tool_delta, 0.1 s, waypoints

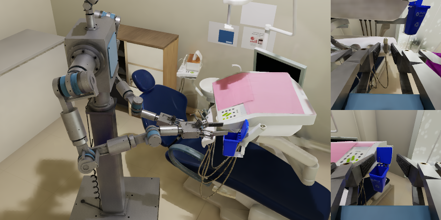R 284 992 1288, 98 10 18, 18 1 -98, 59. L 162 1192 1536, 95 22 -23, -24 -2 -97, 27. Base. Camera 2172, 0 56 83, 100 0 0

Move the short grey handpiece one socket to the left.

R500500500500501499501 L496501526500500500502 B500500499
